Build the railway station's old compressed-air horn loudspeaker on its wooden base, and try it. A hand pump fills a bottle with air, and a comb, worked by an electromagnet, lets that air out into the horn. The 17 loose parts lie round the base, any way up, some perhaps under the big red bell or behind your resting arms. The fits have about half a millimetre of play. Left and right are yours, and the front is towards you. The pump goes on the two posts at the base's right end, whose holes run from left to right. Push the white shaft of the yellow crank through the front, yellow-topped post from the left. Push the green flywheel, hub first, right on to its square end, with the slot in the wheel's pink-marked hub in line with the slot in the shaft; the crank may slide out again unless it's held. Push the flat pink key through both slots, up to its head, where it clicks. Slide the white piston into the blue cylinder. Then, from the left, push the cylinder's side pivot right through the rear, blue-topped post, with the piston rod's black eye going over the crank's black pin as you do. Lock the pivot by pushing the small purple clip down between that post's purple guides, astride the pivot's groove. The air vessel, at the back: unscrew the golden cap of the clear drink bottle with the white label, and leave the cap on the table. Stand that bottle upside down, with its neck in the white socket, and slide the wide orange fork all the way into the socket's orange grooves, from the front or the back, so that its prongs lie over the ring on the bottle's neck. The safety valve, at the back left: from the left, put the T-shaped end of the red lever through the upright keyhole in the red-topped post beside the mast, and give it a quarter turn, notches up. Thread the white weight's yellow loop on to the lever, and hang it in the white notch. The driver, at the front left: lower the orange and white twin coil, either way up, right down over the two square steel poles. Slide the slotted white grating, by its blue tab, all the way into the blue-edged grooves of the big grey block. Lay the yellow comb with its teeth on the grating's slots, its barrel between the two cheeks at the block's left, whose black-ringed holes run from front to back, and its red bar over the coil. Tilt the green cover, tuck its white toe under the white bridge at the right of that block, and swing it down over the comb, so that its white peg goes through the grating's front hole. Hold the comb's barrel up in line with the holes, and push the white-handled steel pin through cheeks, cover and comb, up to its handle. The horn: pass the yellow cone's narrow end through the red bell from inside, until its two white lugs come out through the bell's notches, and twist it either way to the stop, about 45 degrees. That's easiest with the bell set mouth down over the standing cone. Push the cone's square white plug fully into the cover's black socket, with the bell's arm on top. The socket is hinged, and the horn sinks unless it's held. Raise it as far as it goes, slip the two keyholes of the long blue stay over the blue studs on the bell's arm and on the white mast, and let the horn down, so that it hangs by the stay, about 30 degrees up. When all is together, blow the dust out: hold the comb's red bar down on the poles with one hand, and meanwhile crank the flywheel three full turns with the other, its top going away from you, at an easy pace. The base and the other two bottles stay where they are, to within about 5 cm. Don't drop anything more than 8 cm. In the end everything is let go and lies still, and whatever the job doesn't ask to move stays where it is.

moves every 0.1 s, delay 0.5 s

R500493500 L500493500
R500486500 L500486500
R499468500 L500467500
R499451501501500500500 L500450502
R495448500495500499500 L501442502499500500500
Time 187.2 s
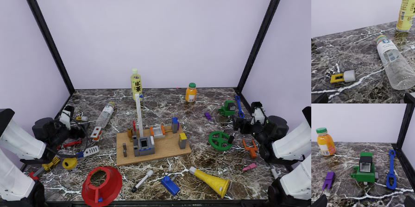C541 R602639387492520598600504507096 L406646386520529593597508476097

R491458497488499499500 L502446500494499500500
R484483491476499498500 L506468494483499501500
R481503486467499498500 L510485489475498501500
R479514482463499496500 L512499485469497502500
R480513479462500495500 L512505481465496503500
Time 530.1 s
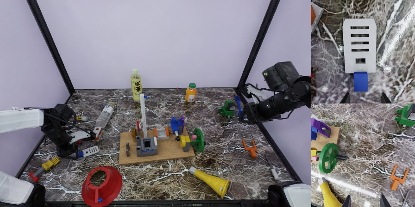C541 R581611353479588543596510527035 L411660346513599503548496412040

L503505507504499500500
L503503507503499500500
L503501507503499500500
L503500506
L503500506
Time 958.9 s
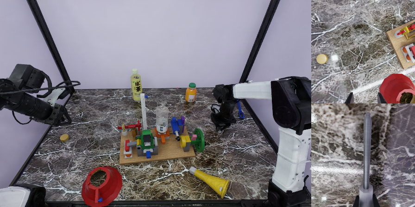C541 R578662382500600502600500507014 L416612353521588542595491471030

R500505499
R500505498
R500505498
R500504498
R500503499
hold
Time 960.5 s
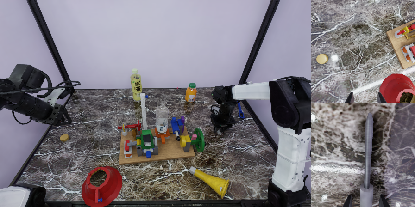C541 R578664382500600501600500507033 L416612353521588542595491471030

R501496500
R501494499504500500500
R500492499508499501500
R500491498515499501500
R501491499521499501500
R500490499525499501500
R499490503528499502500
R498489507530500502500
R498489510531500503500
R498489510532500503500
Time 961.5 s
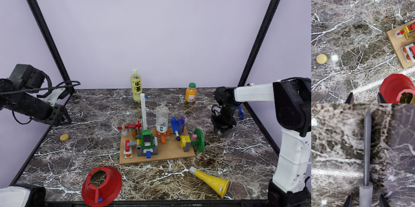C541 R578664381499600508600501506033 L416612353521588542595491471030

R498489510532500503500
R498489509532500503500
R498490509531500503500
R498490508531499503500
R498490507531499503500
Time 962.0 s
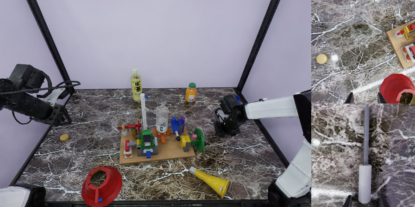C541 R579663377497593537600500508033 L416612353521588542595491471030

R498491506530499502500
R498491506529499502500
R498491506523499501500
R498491505518499501500
R498492503511499500500
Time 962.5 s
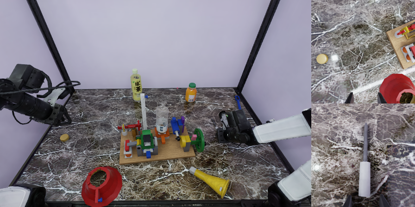C541 R579663377494574566600501508033 L416612353521588542595491471030

R499492503507499499500
R499493503505499499500
R499493503504499499500
R498493503504499499500
R498493503504499499500
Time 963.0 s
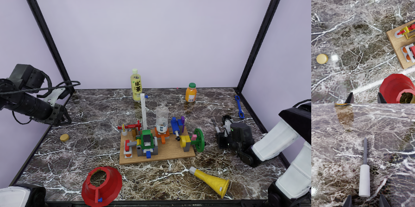C541 R579663377493553584600501508033 L416612353521588542595491471030

R499493504503499499500
R499494504
R500495503
R500496503
R500496503
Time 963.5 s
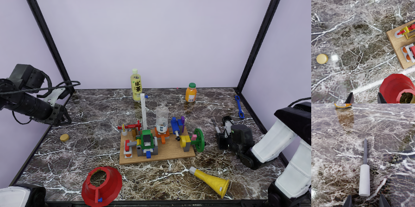C541 R579663377493551585600501508033 L416612353521588542595491471030

R500496503
R500497502
R500497502
R499497502
R499497502
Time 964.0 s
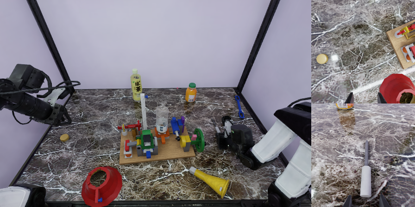C541 R578662377492550586600499509033 L416612353521588542595491471030

R499497502
R499497502
R499498502
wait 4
R500502502498501500500
R500503505496503500500
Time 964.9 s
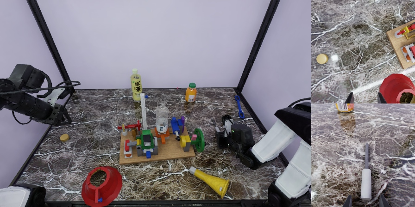C541 R578661378492549587600499509033 L416612353521588542595491471030

R501505507495503500500
R503507506494504500500
R505510503494504499500
R504511501494503499500
R504512500495502499500
R504513500495502500500
R504513499495502500500
R504513498495502500500
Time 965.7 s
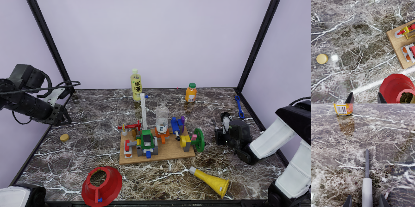C541 R578660381493550586600500508033 L416612353521588542595491471030

R505512497496502500500
R505512496496501499500
R505512496496501499500
R505512496496501499500
R504510497496501500500
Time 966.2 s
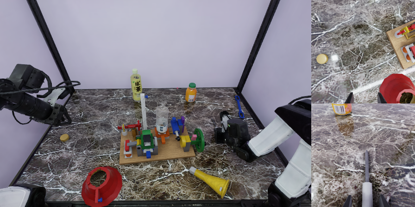C541 R577660383494551586600500507033 L416612353521588542595491471030

R503507497
R501504498
R499502499
R499502498
R499502499
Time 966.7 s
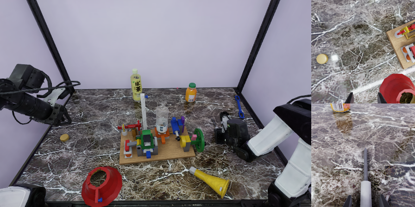C541 R578662383495553585600499506033 L416612353521588542595491471030

R499502499
R499502499
R500502499
R500502499
R500502499
R500502499
R500502499
R500502499499500499472
R500502499499500499472
R501502499499500499483
R501502498499500499493
R501502498499500499493
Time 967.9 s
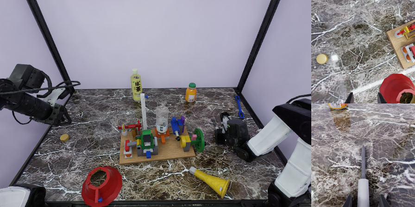C541 R579663383496554584600500505033 L416612353521588542595491471030

R501502498500500499493
R501502498
R501502498
R501502498
R501502498
R501502498
R501501498
R501501498
R501502498
R501502498
R501501499
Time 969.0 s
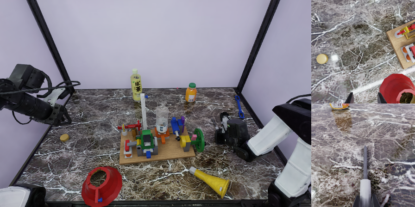C541 R578663383495554584600501506014 L416612353521588542595491471030

R501502499
R501502499
R501501499
R501501499
R501502499
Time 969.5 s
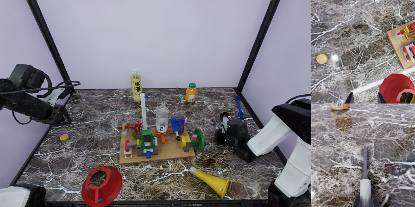C541 R578663383495553585600500506014 L416612353521588542595491471030

R501497499 L504502500500502500500
R501493499 L508504499501505499500
R502479499 L518510500502512499500
R502465499 L526515500503518498500
R497452499 L533516500505522497500
R492441502503500502490 L534514502506523496500
R488443506505500503490 L531510503507520496500
R479446503505500503490 L530508504507519496500
R472452498505500504490 L530508504507519496500
R467452496505500504490 L530510504506520496500
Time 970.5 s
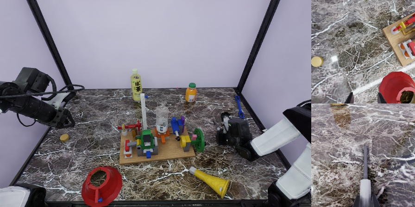C541 R580660380497557582600498506014 L420615352525589539592491462030

R465447497507502506490 L530512503506520496500
R465443498508503506490 L530513503505520496500
R465443497509504507490 L531512502505520495500
R475452500508504507490 L524507503505516496500
R476453499508505508490 L524507502505516496500
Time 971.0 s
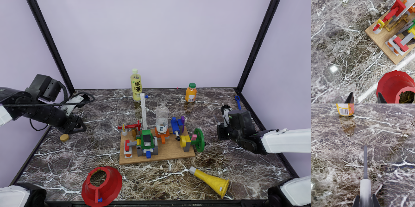C541 R575648376497559580600495508014 L430620352536586537581492441030

R474451498508505508490 L525508501505516496500
R466444497509504509490 L529511500504519495500
R470449500509503510490 L523509500503515496500
R473452499508504509490 L523509500503515496500
R473457497507505508490 L525508499504516496500
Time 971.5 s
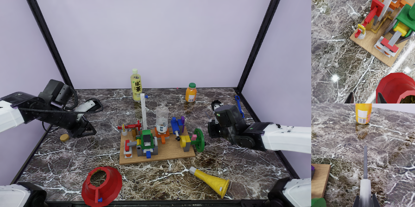C541 R563637372496559580599492511014 L439625352544584532567492426030

R466453494506504508490 L529511498504519495500
R470457497507503509490 L523510498503516496500
R473456497507504509490 L523509499504516496500
R474457495506505508490 L525508498504517495500
R466452493506504508490 L529510497504519495500
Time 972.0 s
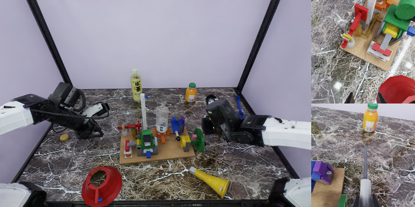C541 R553627369496557582599492511014 L446629353551582527554494416030

R471457495506503510490 L523509497503515495500
R473460492506504509490 L524509498503515495500
R474463489505504509490 L525509498504516495500
R469461488505504509490 L528511497503517495500
R466469479505503510490 L528513497503515496500
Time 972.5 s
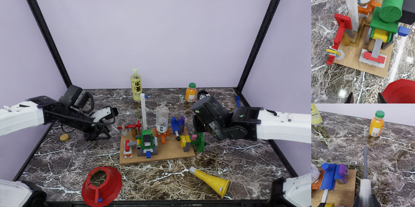C541 R543618365496556583599491511014 L453633352556581520538496408030

R471480474505504509490 L526511499503512495500
R475487473505504508490 L524508500503510495500
R477493472505504509490 L519506501502507495500
R478495472505505510490 L515504500501505496500
R478496470506505511490 L513503500501504496500
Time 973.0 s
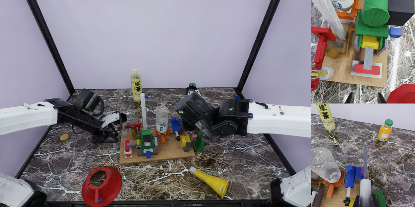C541 R531610359494555584599492513014 L460639352559580511522497402030

R482492479505505512490 L511501498501503496500
R482493479505505512490 L508501498500503496500
R481493477505505512490 L506500497500502497500
R475496471505504512490 L504501496499502498500
R478495476505503511490 L504501496498502498500
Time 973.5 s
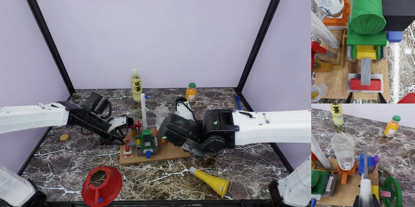C541 R522613347494554584598489514014 L466643352561579508514499401030

R481497476504504511490 L504501495498502498500
R481495476505504511490 L503501496498502498500
R476497470505504512490 L503501496
R479496475504502511490 L501501498
R481499476504503510490
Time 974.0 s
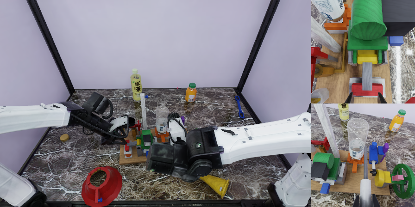C541 R515619335493553585598490514014 L468642353562578509513501401030

R481499477504503510490
R476500474504503510490
R480499478503502509490
R483501486503502509490
R486500496503502510490
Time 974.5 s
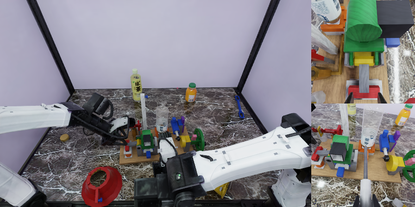C541 R508625324492551586599491514014 L469643352564577507512499401030

R484501498502502510490
R482503498502501509490
R481501497502501510490
R481498499502501511490
R482495500502501512490
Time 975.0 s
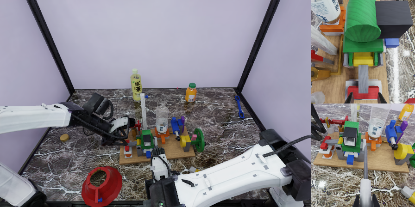C541 R503631316493550586599491513014 L469643352564577506511499401030

R483494502502501512490
R483494502502500511490
R484496504502500510490
R486495504502500509490
R488494504502501508490
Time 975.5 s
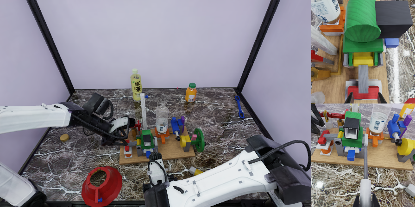C541 R502637316494549587599490512014 L469643352564577506511499401030

R491493505503501507490
R492493505503501506490
R492491504503501506490
R492491505503501506490
R493491504502501506490
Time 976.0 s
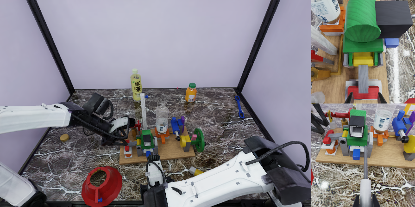C541 R499638316492550586599494513014 L469643352564577506511499401030

R493492502501501505490
R494494501501500504490
R496495499500500503490
R499498499
hold
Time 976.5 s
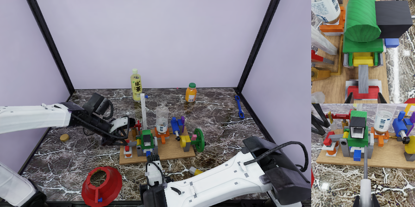C541 R498638316491548587599495513014 L469643352564577506511499401030

hold
L503503501
L506505501501500500500
L511510503
L514511504503500499500
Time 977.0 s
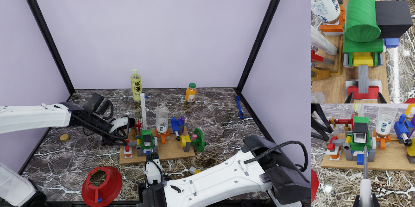C541 R497637317490547588599499512014 L469643352564577506511499401030

L514511506503499499500
L509507506503498500500
L508504508503497499500
L508503507502497500500
L508505506501497500500
L508507505
L506505505501497500500
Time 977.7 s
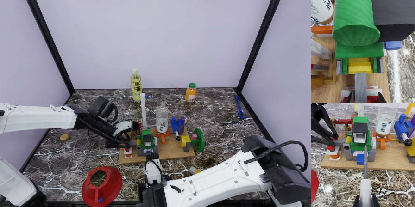C541 R497637317490547588599499512014 L472647351564577505508499400030

L505505505501497500500
L504505504501497501500
L503505504500497501500
L501504503500497501500
L500503503500497501500
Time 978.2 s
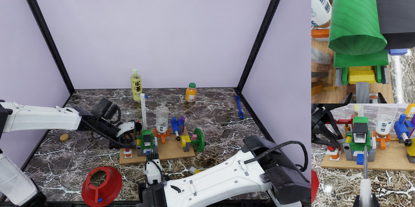C541 R497637317490547588599499512014 L475649352565576506508501400030

L499503502500497501500
L499503502500497501500
L499503502500497502500
L499502502
L498502501
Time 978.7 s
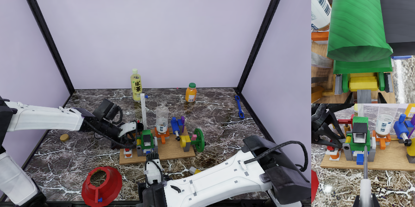C541 R497637317490547588599499512014 L476650353565575506508501400030

L498502501
L498502501
L498502501
L498501501
L498501500
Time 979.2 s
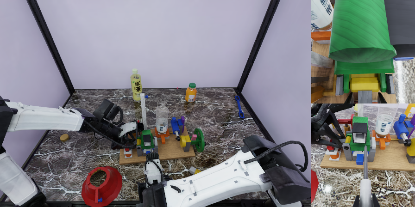C541 R497637317490547588599499512014 L477650353565576508510501401030

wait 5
L499501500500500500477
L499501500500500500477
L500501499500501500485
L501500499500501500492
L500500499500501500492
L500500499499500500492
